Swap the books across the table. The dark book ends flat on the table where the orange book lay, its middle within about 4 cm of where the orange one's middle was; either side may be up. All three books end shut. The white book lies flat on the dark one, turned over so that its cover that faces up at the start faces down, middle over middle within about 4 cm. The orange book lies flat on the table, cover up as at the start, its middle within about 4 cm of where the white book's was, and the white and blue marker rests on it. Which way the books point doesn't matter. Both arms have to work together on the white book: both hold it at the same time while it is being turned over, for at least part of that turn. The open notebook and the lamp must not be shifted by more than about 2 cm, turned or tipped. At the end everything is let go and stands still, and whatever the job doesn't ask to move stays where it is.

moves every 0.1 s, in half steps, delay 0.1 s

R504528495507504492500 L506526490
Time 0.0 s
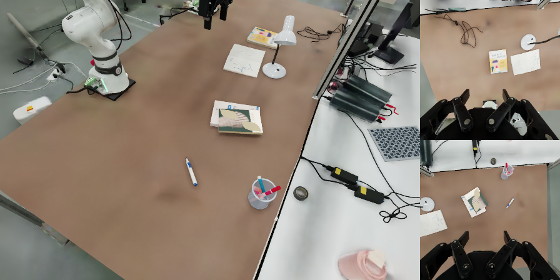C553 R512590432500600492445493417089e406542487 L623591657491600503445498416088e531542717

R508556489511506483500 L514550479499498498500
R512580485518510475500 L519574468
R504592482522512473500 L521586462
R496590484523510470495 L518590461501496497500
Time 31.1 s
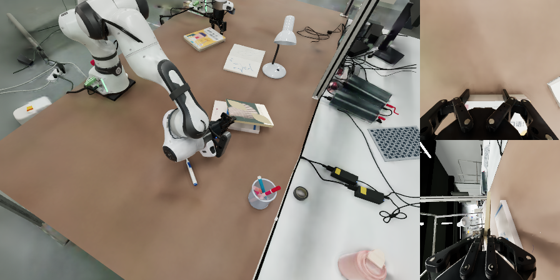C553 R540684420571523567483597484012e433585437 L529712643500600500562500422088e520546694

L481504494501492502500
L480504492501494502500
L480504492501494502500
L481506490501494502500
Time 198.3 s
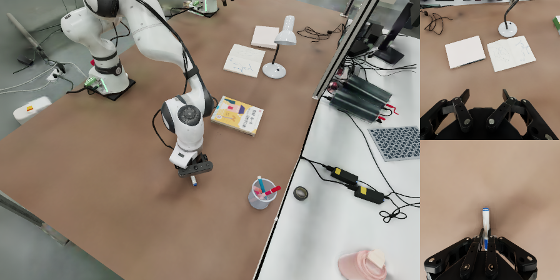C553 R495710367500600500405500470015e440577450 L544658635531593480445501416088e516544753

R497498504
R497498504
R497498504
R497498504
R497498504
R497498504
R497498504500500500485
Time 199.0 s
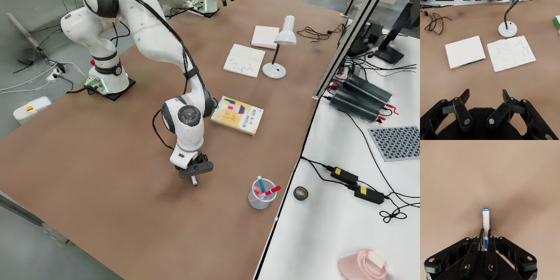C553 R495710367500600500405500469015e440577449 L544658635531593480445501416088e516544753

R497498504500500500485
R497498504500500500485
R497498504
R497498504
R497498504
R497498504
R497498504
R497498504
R497472504
R497448504
R497424504
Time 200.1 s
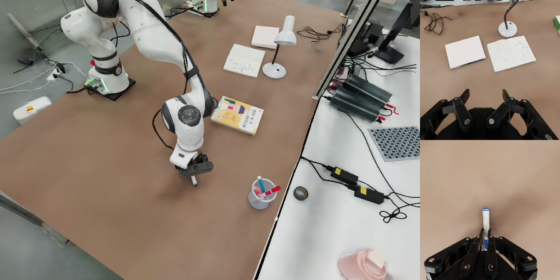C553 R495709367501600500405501469015e440577450 L544658635531593480445501416088e516544753

R495406503
R491426500
R488452502
R486480503497500506490
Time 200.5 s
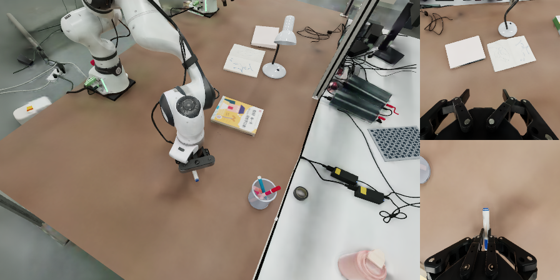C553 R497698367503600502405503470015e437572452 L544658635531593480445501416088e516544753

R485498501497500506490
R487504500497500506490
R487502497497500506490
R491498496496500505490
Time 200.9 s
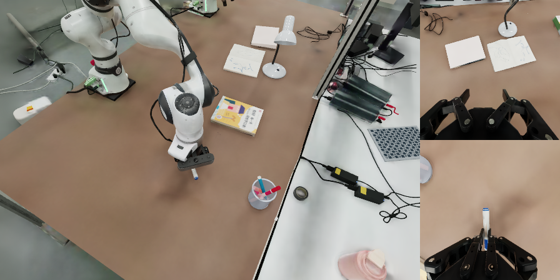C553 R496697368502600502405503470015e437571452 L544658635531593480445501416088e516544753

R495498494496500505490
R497498495
R498498496
hold
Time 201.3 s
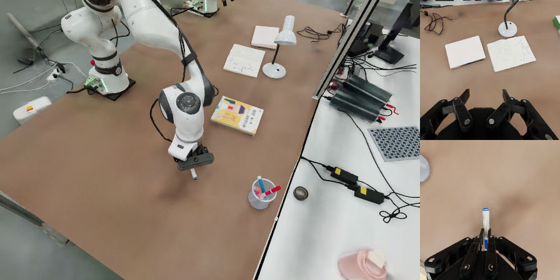C553 R495697368500600501405501469015e437571453 L544658635531593480445501416088e516544753

hold
hold
hold
hold
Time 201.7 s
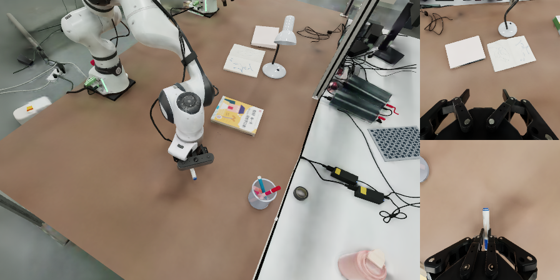C553 R495697368500600501405500470015e437571453 L544658635531593480445501416088e516544753

R516488519
R530476541
R545472565
R551472582
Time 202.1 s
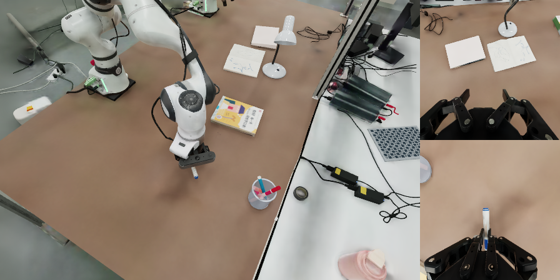C553 R497696370500600500405500470015e437570455 L544658635531593480445501416088e516544753

R551478586
R549484585
R545488583
R545490578
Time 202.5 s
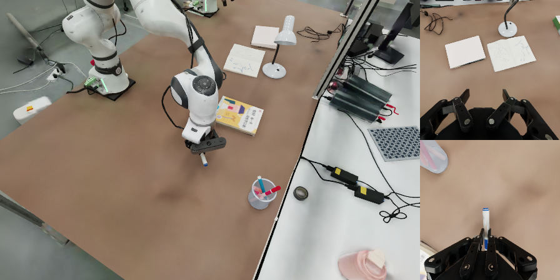C553 R506692382500600500405500470015e439567461 L544658635531593480445501416088e516544753

R545492578
R548492579
R549492581
R550494580
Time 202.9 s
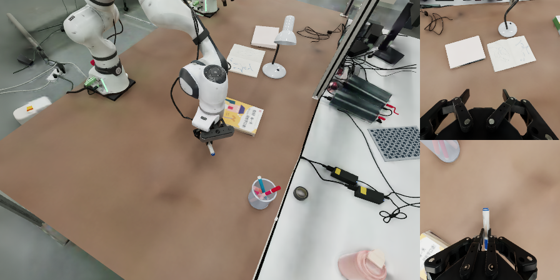C553 R513691394499600500405500470015e440565466 L544658635531593480445501416088e516544753

R551494582
R551496582
R550496580
R552498579
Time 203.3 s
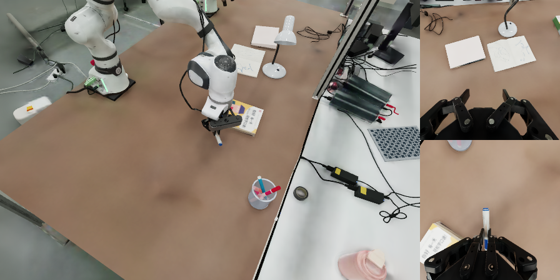C553 R521691406499600500405499470015e441564471 L544658635531593480445501416088e516544753

R552498579
R552498579
R554500578
R556500577
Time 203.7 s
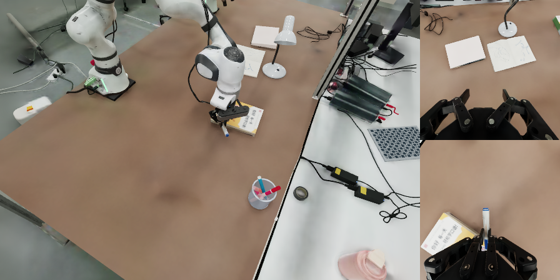C553 R529691418499600500405499470015e443564475 L544658635531593480445501416088e516544753

R557502576
R561504574
R563506573
R566510572
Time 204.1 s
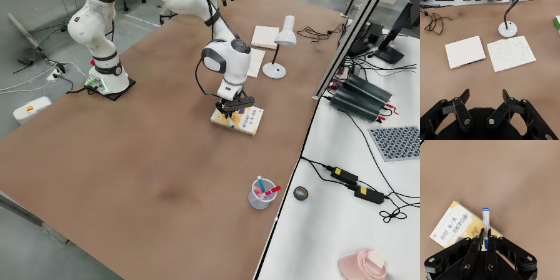C553 R535690431500600500405500470015e445564480 L544658635531593480445501416088e516544753

R567520569
R569528568
R562542556
R556554543
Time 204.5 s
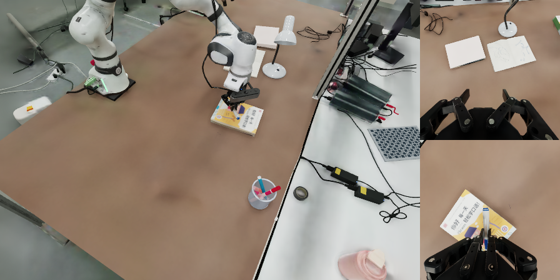C553 R542691443501600500405501470015e447565483 L544658635531593480445501416088e516544753

R543556523
R534556505
R527552495
R524548494
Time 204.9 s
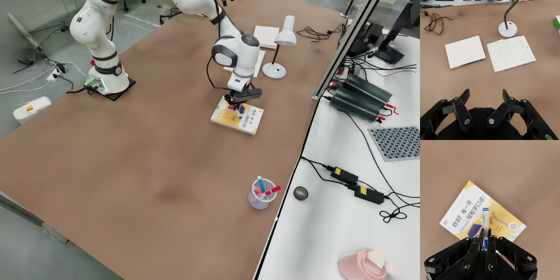C553 R546697448500600500405499470015e450569485 L544658635531593480445501416088e516544753

R522538495
R523530497
R524522499
R524518499
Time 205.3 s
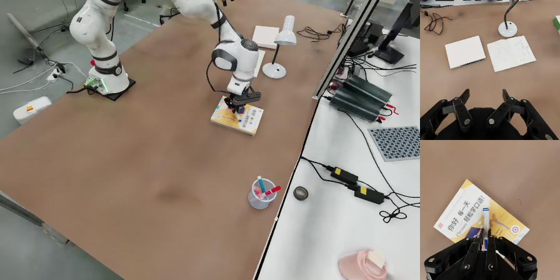C553 R546701447499600499405499470015e452571485 L544658635531593480445501416088e516544753

R522516500
R522514500
R522516500504500498528
R522516500504500498528
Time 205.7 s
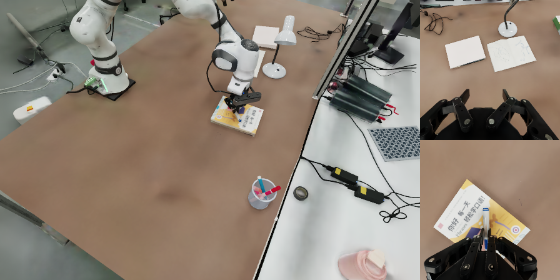C553 R546701447499600499405499470015e452571485 L544658635531593480445501416088e516544753

R520516499504500498528
R513512500504500498517
R509508500
hold
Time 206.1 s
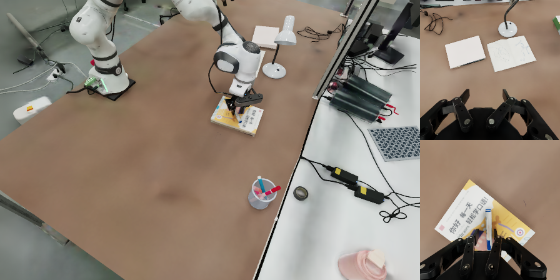C553 R548703447500600499405500469042e454573484 L544658635531593480445501416088e516544753

R500496504
R498494505
R496494505
R496494505
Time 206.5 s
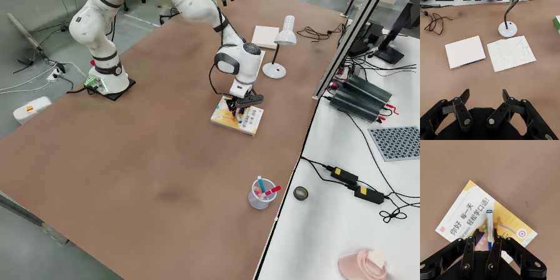C553 R549703446500600500405500470042e454574483 L544658635531593480445501416088e516544753

R495496503
R495496503
R495472503
R495448503
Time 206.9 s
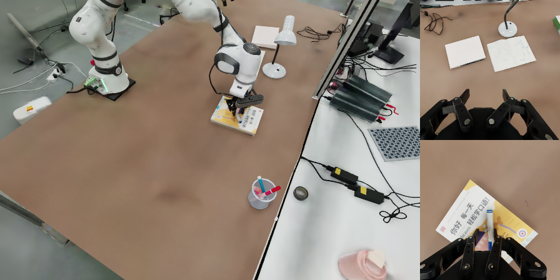C553 R549703447501600500405501470042e454574483 L544658635531593480445501416088e516544753

R492426506
R486412512
R479406520500500504518
R471406526498500505518e450442512
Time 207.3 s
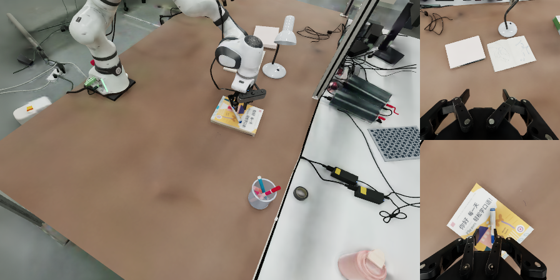C553 R551694448502600501405503470043e451570484 L544658635531593480445501416088e516544753

R466410534497500506531e447442516
R460412536494502505518
R458412537494502505528
R457412538492504506516
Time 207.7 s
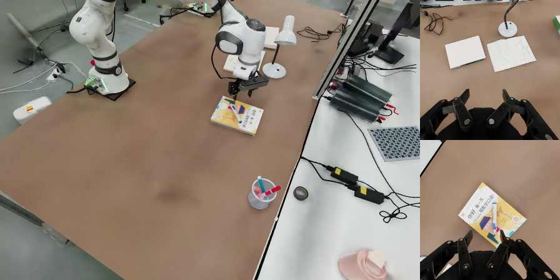C553 R551681453503600503405504468074e446564485 L544658635531593480445501416088e516544753

R459438526493504508514
R465464511493504508500
R470490498492504506500
R472504490492506506500
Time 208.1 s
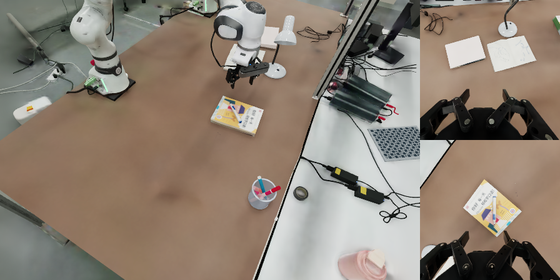C553 R549671458503600504406504467089e440558487 L544658635531593480445501416088e516544753

R474508489492506506500
R478504489492506506500
R484500490493504504500
R490496494
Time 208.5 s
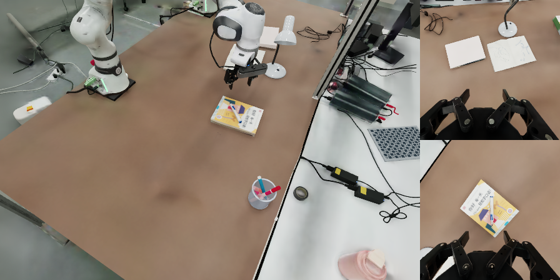C553 R547672457501600502405501469089e440558487 L544658635531593480445501416088e516544753

R493494499
R496494502
hold
hold
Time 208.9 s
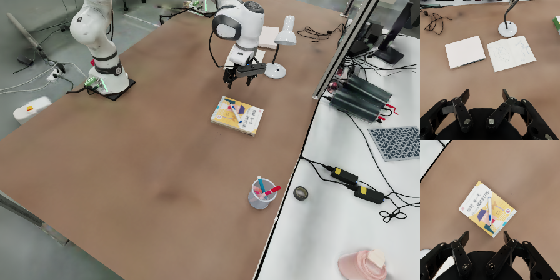C553 R545671457500600500405500470089e439557488 L544658635531593480445501416088e516544753

hold
R503502496
R503502496
R504502498
R504502498
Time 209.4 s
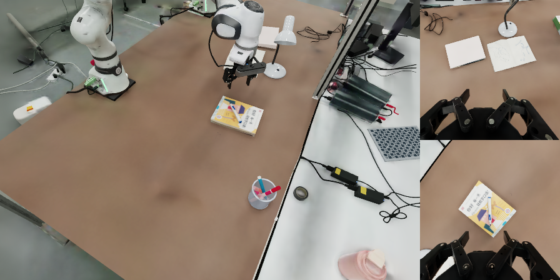C553 R545671457500600500405500470089e439557488 L544658635531593480445501416088e516544753

R504502500
R504502500
R504502498
R504502498
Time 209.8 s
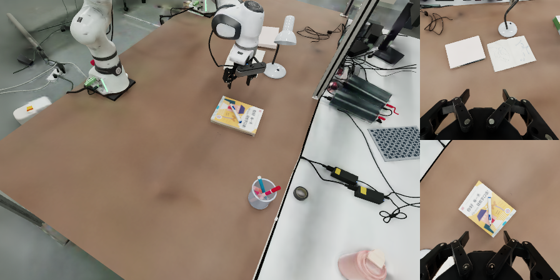C553 R545671457500600500405500470089e439557488 L544658635531593480445501416088e516544753

R504502498
R504502498
R504502498
R504502498
